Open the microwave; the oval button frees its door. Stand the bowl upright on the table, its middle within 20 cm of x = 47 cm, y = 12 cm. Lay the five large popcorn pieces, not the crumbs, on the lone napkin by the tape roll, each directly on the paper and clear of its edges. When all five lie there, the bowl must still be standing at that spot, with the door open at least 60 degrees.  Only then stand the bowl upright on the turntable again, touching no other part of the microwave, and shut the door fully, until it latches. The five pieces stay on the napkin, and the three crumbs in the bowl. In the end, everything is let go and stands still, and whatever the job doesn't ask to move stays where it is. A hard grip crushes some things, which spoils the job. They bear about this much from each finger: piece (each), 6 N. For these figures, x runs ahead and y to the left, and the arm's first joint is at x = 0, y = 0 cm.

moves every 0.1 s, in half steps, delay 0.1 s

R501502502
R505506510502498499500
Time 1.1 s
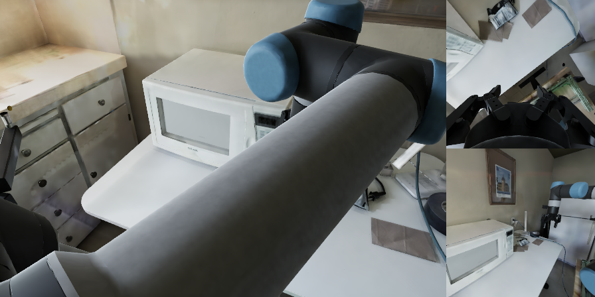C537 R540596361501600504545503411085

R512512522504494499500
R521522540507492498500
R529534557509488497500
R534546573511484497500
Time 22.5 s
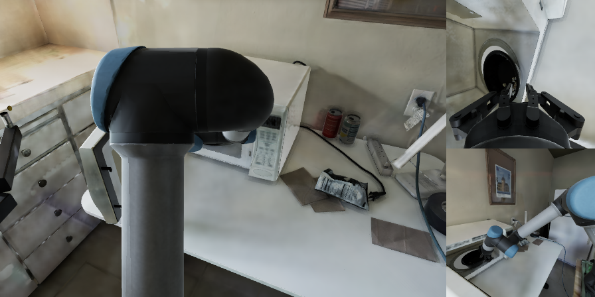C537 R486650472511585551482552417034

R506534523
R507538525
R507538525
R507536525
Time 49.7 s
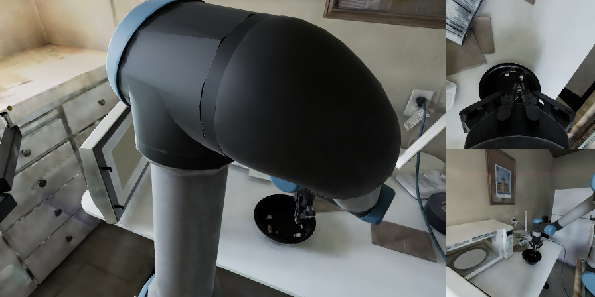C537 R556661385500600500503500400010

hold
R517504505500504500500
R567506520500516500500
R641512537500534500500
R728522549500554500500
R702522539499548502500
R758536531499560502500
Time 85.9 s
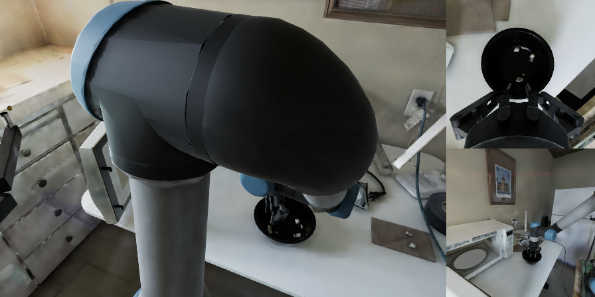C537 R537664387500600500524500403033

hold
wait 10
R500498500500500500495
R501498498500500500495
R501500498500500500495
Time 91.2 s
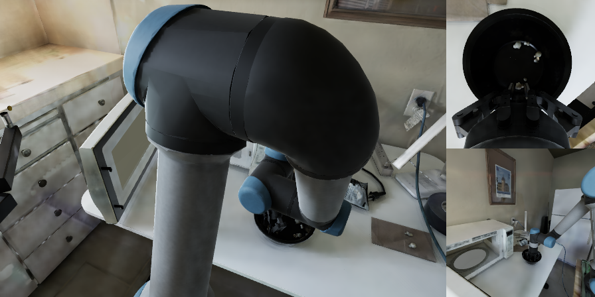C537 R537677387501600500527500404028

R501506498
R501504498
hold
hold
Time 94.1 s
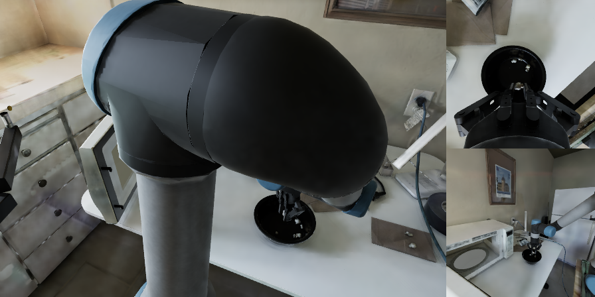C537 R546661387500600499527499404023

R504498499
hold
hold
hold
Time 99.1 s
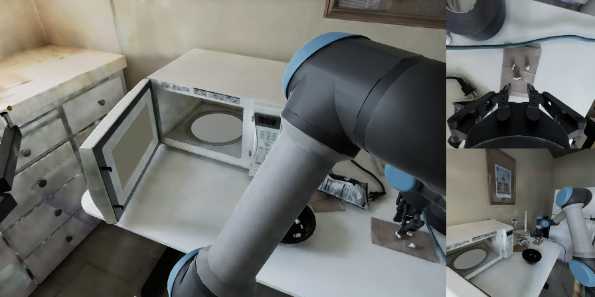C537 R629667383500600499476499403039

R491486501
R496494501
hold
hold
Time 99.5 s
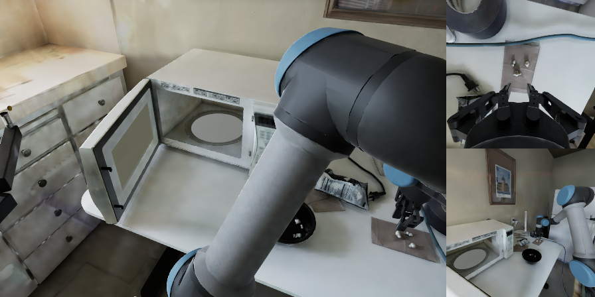C537 R627665383500600500476500403039

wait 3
R471500514500494500500
R390496546500482500500
R282494578500464500500
R297492570500466500500
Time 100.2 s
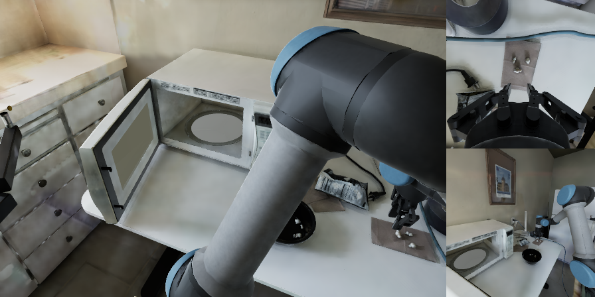C537 R622665385500600499478499402039

R216492572500454500500
R280494550500464500500
R227498538500456500500
R292498522502466501500
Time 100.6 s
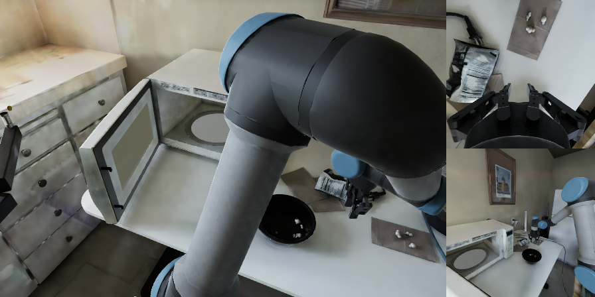C537 R593664394500600499495499400039

R270502507502462501500
R302502498502468499500
R353502495501476498500
R404502494501484498500
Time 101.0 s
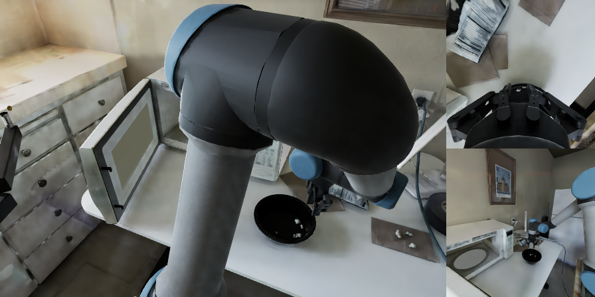C537 R566664396500600500510500401039

R449500497500490500500
R475500499
R490500499
hold
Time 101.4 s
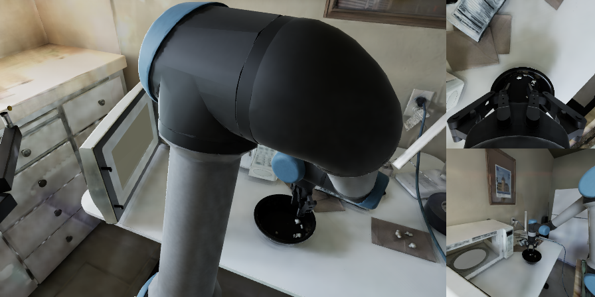C537 R557664395500600500515500401039

hold
hold
hold
hold
R502500501500502500484
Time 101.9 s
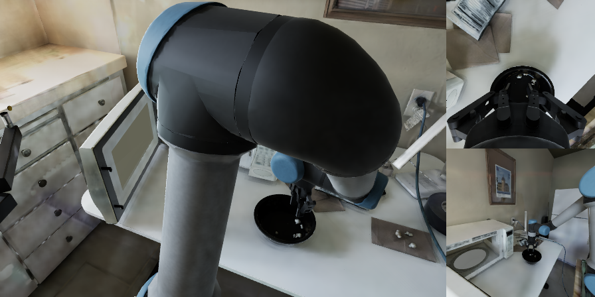C537 R557664395500600500516500401039

R502500501500502500484
R502500501500502500484
hold
R502500501500500500494
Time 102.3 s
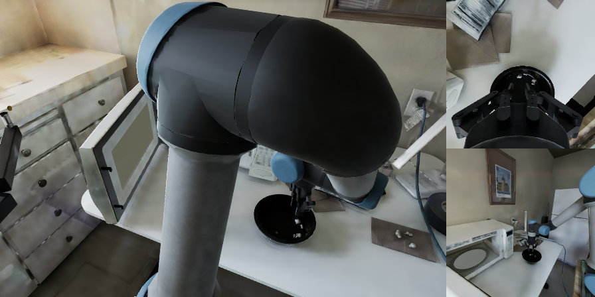C537 R557664395500600500516500401026

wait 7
R500512500
R500524500
R498532499
R499538498500498500500
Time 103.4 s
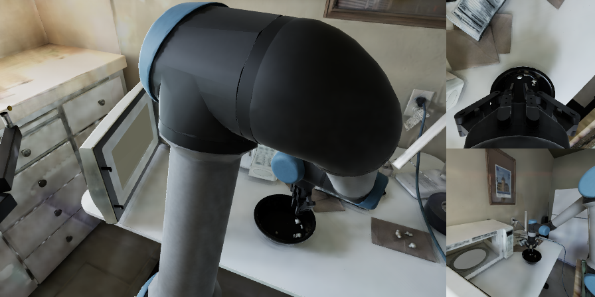C537 R557665395500600500516500401023

R497540497
R497538497
R497536497
R497532497500498500500
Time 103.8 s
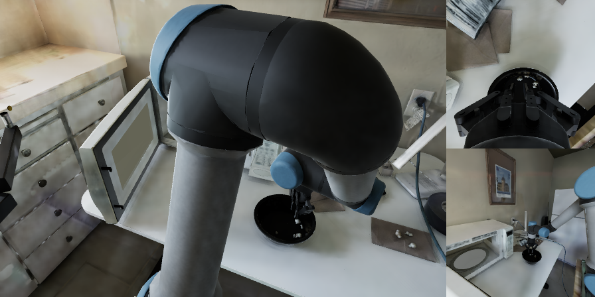C537 R557669395500600500517500401023

R497530497
R497528497
R497526497500498500500
R497524497
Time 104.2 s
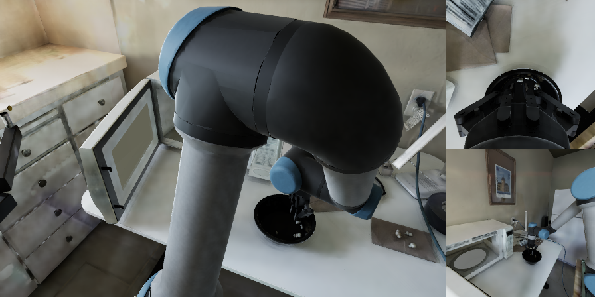C537 R557672395500600500517500401023

R497522497
R497520497
R497518497
R497516497498498501500
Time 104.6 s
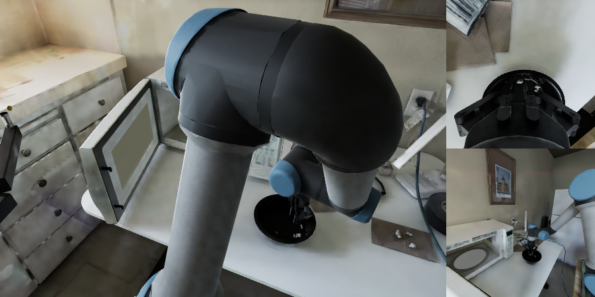C537 R557674395500600500518500402023

R497514497
R497514497
R497512497
R499512498
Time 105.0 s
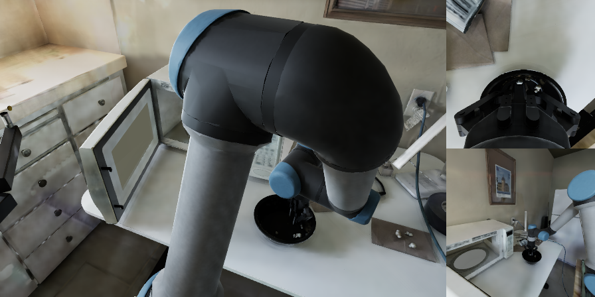C537 R557676395500600500518500402023

R498510499
R498510499
R499510498
R501508498
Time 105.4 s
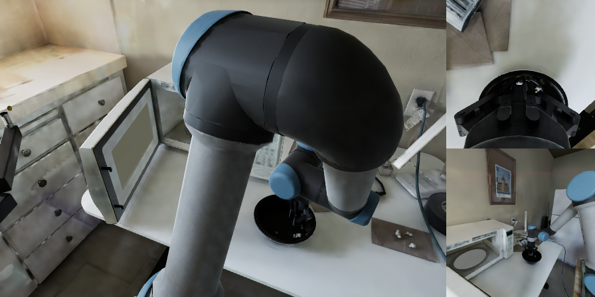C537 R557677395500600500519500402023

R502506499
R502506499
R504504499
R504504499
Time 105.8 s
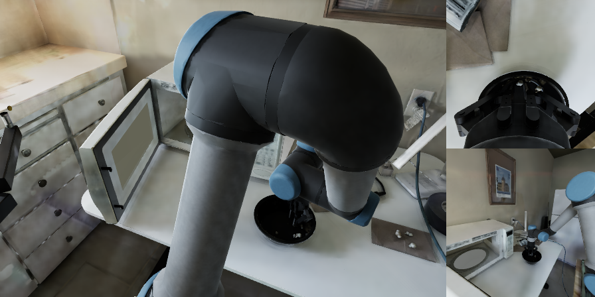C537 R557677395500600499519500402023

R504502499
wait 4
R500502500501500498495
R500502500501500498495
R500500500501500498495
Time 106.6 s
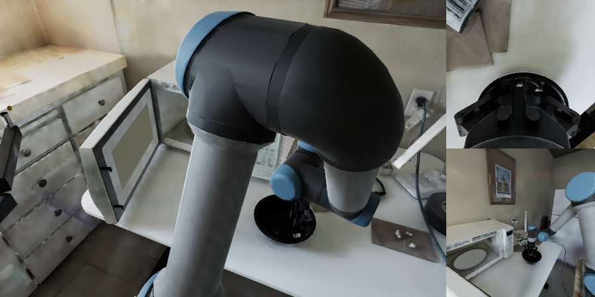C537 R558678395500600500519500402023

hold
hold
hold
hold
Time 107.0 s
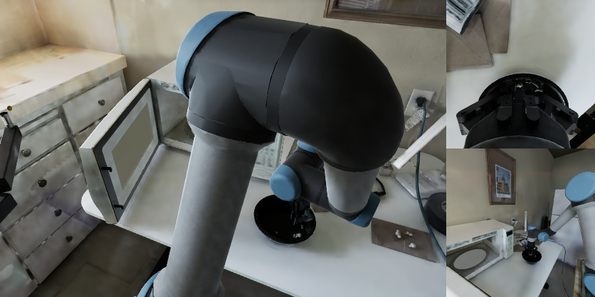C537 R558678395500600500519500402018

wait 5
R500476500
R500452500
R523410499
R549376498
R548392500
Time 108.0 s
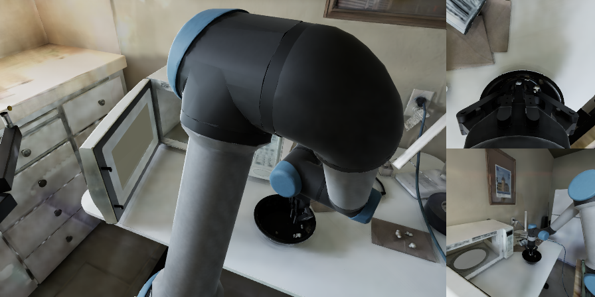C537 R558673395500600499519499402018

R540418500
R527450500
R516472501
R512484502
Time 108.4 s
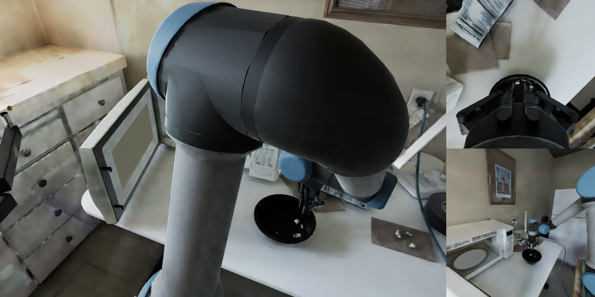C537 R562663394500600499519499402018

R508490502
R506492502
R504496501
hold
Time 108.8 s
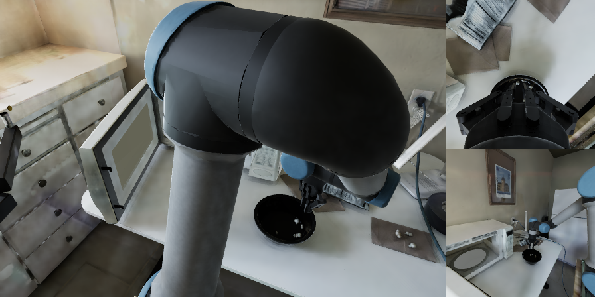C537 R563661395500600499519499402018

hold
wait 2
R493504502499500502509
R489506501499500502509
R483508501499500502509
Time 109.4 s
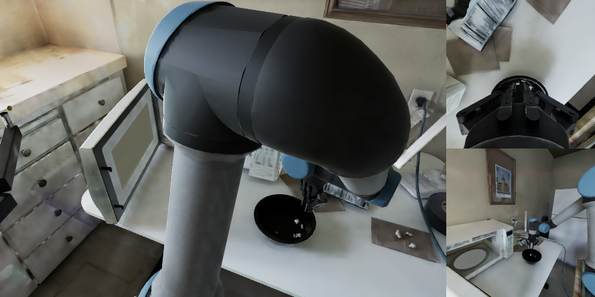C537 R564661395500600500519500402018

R481510500500498500509
R479510500
R479510500
R480510498
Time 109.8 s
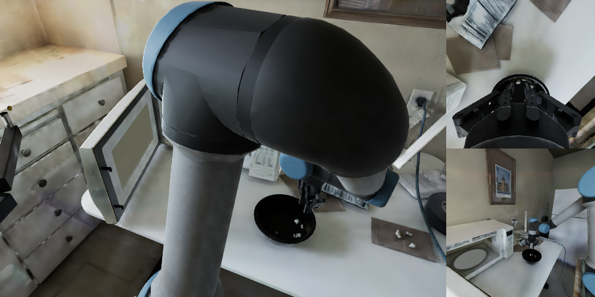C537 R562661395500600500519500402027

R482510499
R482508499
R484508497
R486508498
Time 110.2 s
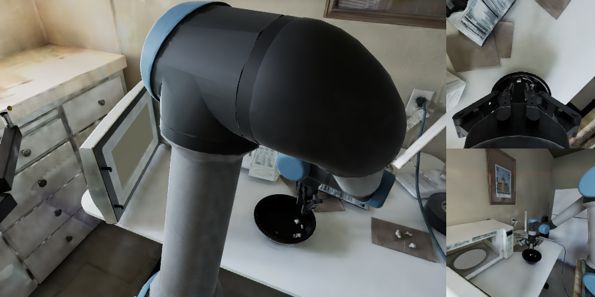C537 R561662395501600500519500402027

R486508498
R486508498
R486508498
R486508498
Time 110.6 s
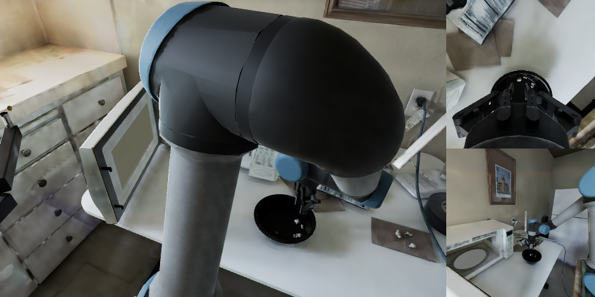C537 R560662395501600500519500402027

R486508498
R486508498
R486508498
R486508498
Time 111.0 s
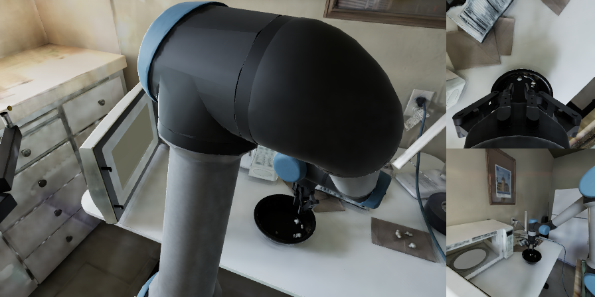C537 R558663395501600500519500402027

R487508496
R489506496
R490506497
R492506498
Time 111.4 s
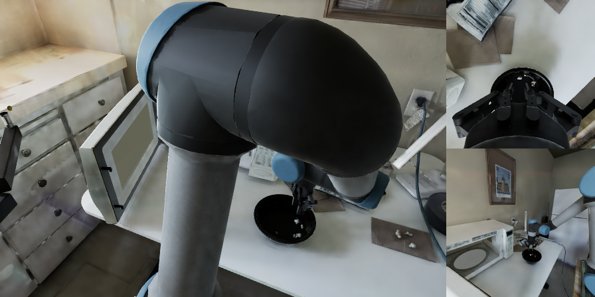C537 R558663395501600500519500402027

R494504498
R495504496
R495504496
R497504497
R499504498
R500502500
hold
